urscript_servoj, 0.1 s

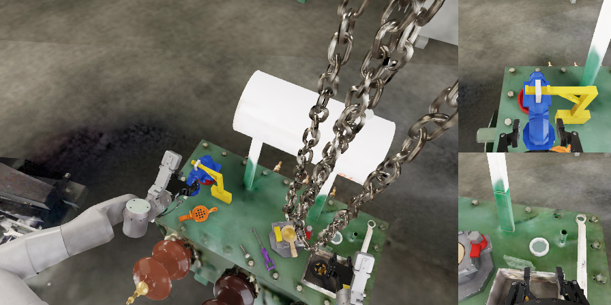R joints 29 58 -61 -111 76 12 -38, 500 -207 103, 82 17 -54, 18 -98 -2, 35. L joints -50 78 68 -115 -96 16 35, 511 320 168, 81 -5 -58, -4 -100 3, 52. Camera 149 0 1107, 47 22 -86, 43 -90 0
servoj([0.5135, 1.0101, -1.0588, -1.9386, 1.3190, 0.2169, -0.6584]) # right
rq_move(127) # right
servoj([-0.8675, 1.3641, 1.1889, -2.0064, -1.6842, 0.2815, 0.6034]) # left
rq_move(66) # left

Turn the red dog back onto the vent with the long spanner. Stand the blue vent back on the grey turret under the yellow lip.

servoj([0.5455, 0.9777, -1.0300, -1.8574, 1.3876, 0.2630, -0.6921]) # right
rq_move(123) # right
rq_move(65) # left
